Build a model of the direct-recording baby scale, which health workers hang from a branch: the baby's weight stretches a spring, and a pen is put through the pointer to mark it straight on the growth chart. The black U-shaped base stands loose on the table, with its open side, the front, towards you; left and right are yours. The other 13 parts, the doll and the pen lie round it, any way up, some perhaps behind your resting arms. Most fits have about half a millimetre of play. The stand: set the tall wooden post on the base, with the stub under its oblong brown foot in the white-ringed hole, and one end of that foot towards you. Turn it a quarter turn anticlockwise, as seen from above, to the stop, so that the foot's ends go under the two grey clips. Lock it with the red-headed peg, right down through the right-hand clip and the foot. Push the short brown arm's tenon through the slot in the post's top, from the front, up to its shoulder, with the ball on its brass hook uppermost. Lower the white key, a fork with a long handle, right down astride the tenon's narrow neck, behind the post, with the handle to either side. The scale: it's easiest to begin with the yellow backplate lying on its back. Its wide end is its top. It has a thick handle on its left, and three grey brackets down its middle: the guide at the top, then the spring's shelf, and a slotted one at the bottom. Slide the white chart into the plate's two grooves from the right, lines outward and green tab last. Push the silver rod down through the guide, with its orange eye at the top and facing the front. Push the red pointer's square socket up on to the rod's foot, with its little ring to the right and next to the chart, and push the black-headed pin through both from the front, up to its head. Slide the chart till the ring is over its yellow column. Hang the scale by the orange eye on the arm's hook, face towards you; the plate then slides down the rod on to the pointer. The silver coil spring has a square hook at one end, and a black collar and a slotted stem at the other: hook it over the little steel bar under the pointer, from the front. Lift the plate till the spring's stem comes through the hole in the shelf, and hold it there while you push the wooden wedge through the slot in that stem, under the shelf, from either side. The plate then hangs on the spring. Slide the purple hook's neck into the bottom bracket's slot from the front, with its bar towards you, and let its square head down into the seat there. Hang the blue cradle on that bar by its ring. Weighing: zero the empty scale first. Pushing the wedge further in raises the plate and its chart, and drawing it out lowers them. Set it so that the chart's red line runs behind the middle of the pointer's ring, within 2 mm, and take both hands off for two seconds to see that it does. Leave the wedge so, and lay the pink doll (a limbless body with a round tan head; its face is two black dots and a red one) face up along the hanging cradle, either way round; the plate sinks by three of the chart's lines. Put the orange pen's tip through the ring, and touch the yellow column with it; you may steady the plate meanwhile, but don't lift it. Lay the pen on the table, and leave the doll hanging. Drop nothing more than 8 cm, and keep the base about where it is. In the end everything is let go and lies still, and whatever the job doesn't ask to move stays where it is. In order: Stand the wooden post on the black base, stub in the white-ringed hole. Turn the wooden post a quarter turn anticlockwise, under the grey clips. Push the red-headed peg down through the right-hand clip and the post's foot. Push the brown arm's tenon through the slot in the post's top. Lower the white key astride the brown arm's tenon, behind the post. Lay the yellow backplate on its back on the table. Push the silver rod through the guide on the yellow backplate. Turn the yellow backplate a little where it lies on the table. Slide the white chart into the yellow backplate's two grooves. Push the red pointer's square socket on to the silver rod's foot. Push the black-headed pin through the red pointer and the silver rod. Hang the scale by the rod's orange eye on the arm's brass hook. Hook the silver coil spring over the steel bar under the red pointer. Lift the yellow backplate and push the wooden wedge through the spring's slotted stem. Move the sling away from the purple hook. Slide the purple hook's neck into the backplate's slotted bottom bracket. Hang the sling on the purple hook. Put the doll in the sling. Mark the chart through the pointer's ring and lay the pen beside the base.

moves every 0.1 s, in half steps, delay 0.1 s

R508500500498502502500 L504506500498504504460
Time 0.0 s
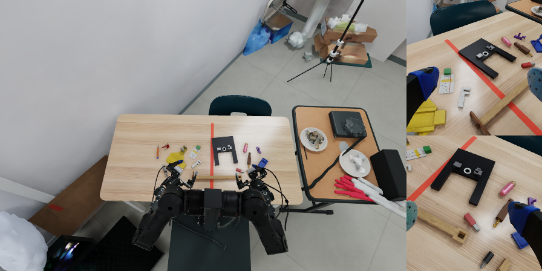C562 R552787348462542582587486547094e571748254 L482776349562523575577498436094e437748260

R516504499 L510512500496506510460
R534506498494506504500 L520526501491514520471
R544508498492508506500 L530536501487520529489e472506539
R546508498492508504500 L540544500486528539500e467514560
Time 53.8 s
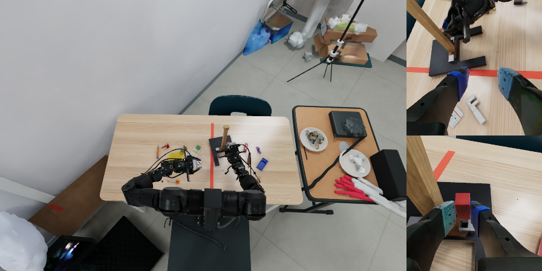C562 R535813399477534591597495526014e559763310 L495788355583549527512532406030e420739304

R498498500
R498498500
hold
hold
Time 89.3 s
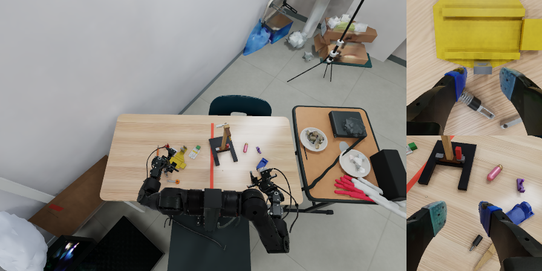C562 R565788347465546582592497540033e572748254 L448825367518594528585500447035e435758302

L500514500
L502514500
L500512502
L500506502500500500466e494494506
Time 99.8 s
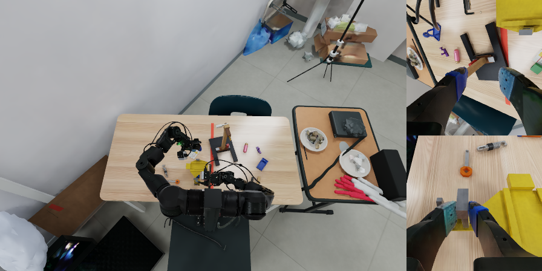C562 R485811338408540506503492600011e567762305 L492779372559580489423560521033e434733331

R496558496487500517490 L500496502
R498544500494500508490
R500538502
R502526502
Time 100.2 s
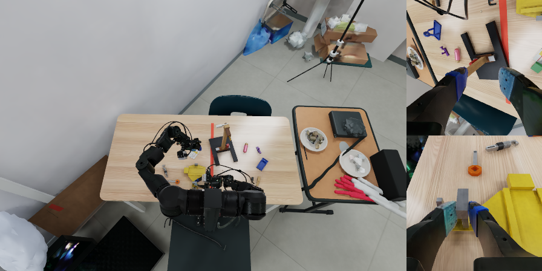C562 R484820337406533504503498600011e558764307 L492778373559580489423560521033e434733331

R502516504
R500506504
hold
hold
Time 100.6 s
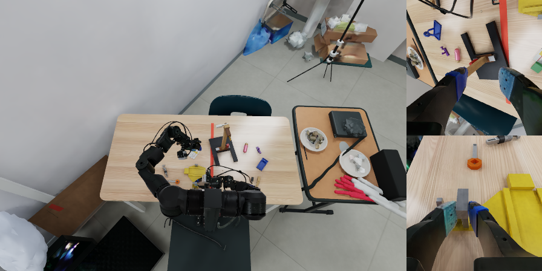C562 R484822337406533504503498600011e556765308 L492778373559580489423560521033e434733331

hold
R502500500500500500516 L496506492496494502530
R502500500500500500516 L491510486492488502530
R506494500500500500512 L479524471486474503517
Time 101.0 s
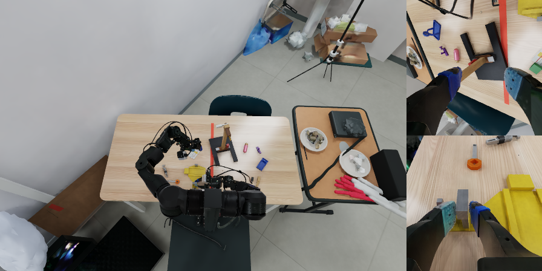C562 R484822337406533504503497600024e557764308 L491778371559580490422560517060e432733328

R510488500 L472536459480464503500
R518478499 L459548442470452505500
R522468499 L455552434466442506500
R520468499e535496478 L449560428464440508500
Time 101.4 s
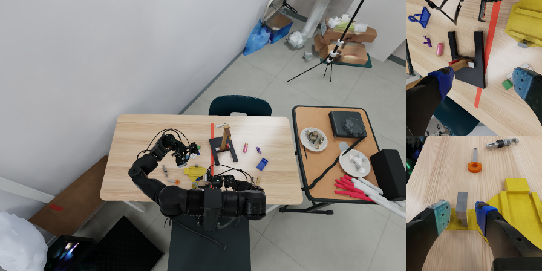C562 R486818337406533503502497600026e561764307 L483787362560580496422558477062e425734319

R516474497e527496481 L449560424462440506500
R512484497 L449560432462438506500
R510490500 L445560440462438508500
R504496500 L448558456462438508500
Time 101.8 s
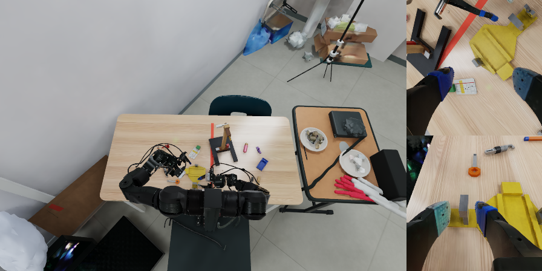C562 R489814337405532503502496600026e565763305 L473798349559581502442544431062e418734306

L447560470460438510500
L445562478462436510500
L441562481462436510500
L447556480464444508500
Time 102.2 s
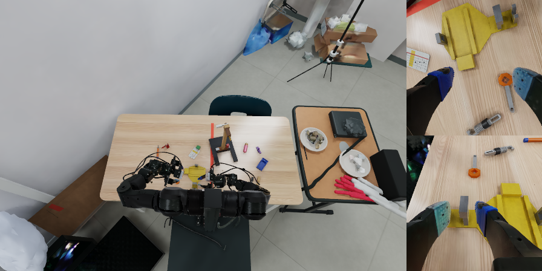C562 R489814337405532503502497600026e566763305 L461810344553585506486516402062e417734301

L455550484470452507500e500500504
L467540487476464505500e500498508
L469532487482472507500
L484528497490482504500
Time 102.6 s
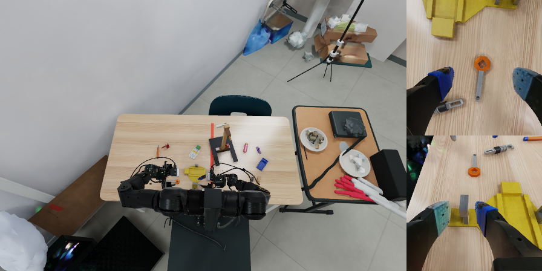C562 R489814337406533504503497600026e566763304 L455816343549587507510502401062e418734301

L496532492492492502500
L500528492494496502500
L498522492
L500514492
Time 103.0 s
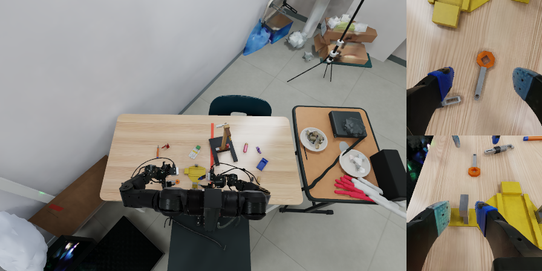C562 R489814337406533504503497600026e566763304 L455820343549587507515500401062e418736302

L500508492
L500506492
L500506492
L500508492
L500506492
L500506494e498494506
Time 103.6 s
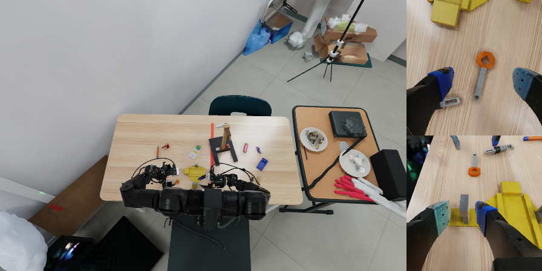C562 R489814337406533504503497600026e566763304 L455820343548587506515499401062e419737302

L498504496
L498498504
L498496506
hold
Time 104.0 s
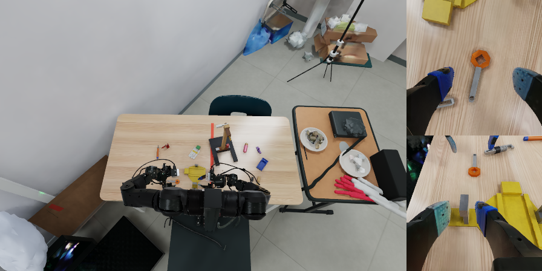C562 R489814337406533504503497600026e566763304 L455821341548588505514498401062e419737303

hold
hold
hold
hold
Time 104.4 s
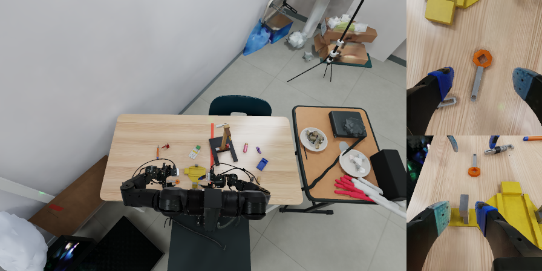C562 R489814337406533504503497600026e566763304 L455821342548588506514499401062e419737303

L504514500502500500483
L508526500502500500483
L510522498500500500490
L510520494
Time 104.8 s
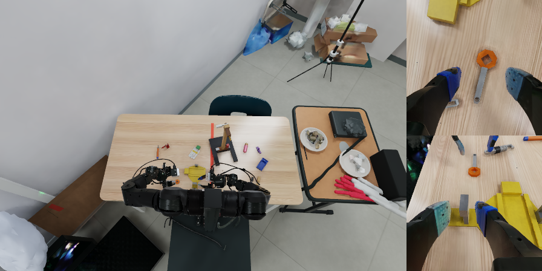C562 R489814337406533504503497600026e566763304 L456824343548588508515500401046e420738304

L506524496
L510526492
L506516492
L504514494
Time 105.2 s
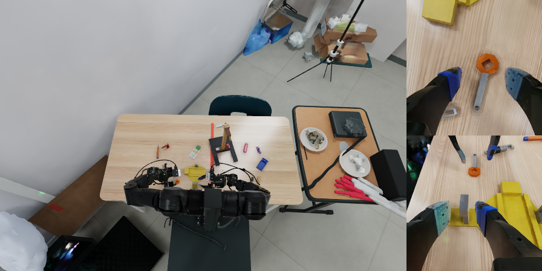C562 R489814337406533504503497600026e566763304 L456827343547588508515500401046e421741304

L506516496
L510518494
L508518494
L506516494
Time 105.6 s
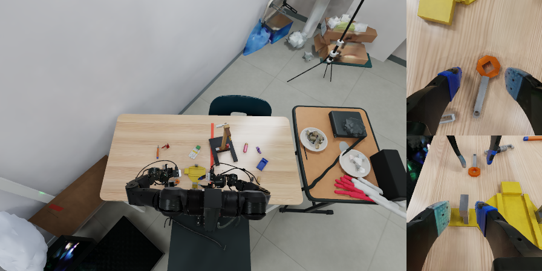C562 R489814337406533504503497600026e566763304 L457830343547588508515501401046e422742305

L504510494498502500460
L504506494498502500460
L504504494500502500469
L504504494500502500475
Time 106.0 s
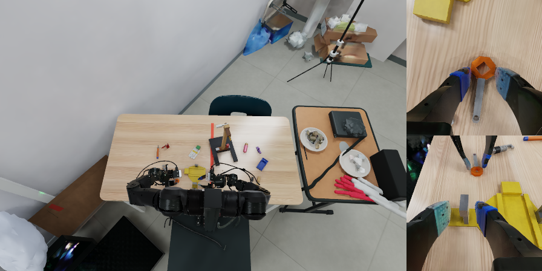C562 R489814337406533504503497600026e566763304 L457830343547588508515501401026e423743305

L504504494498502500475
L504504494498500500475
L504502494
L506502494
L504502494
L504502494
L504502494
L504502496
L504502496
L504502496
R500490502500504498474 L504492496
R500480504500510498474 L502482496
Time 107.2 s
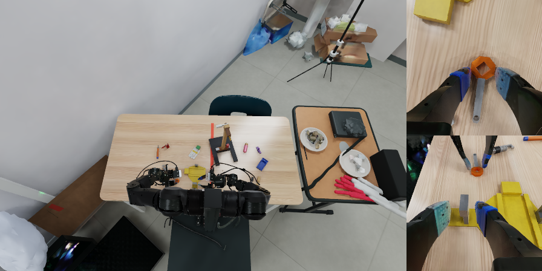C562 R489814337406534504504497600012e567762303 L458830342547588507515500401026e422742305

R501470512500524500488 L500458502
R503468516500536498500 L494438510502494502490
R505486520498550496500 L518430543502470500490
R505504526498562496500 L537430566502448500490
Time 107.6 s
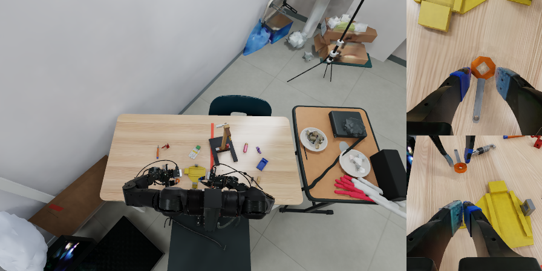C562 R490809341411536528529497596000e568763295 L459821344545589509525498403026e420739304

R505524526496568494500 L550452580504438498490
R501530526496568496500 L552474584504434500490
R501548520496550496500 L554488586502432500490
R503568514496534496500 L558486587504432498490
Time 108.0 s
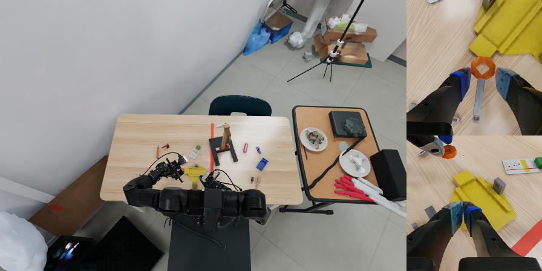C562 R490816346432540562567498574000e562766286 L469816359535589530567499426026e424744306

R501564512498518496500 L552490590504430498490
R494552510 L552490590502428498490
R500538506 L548496588502428500490
R506530500 L548500588502430500490
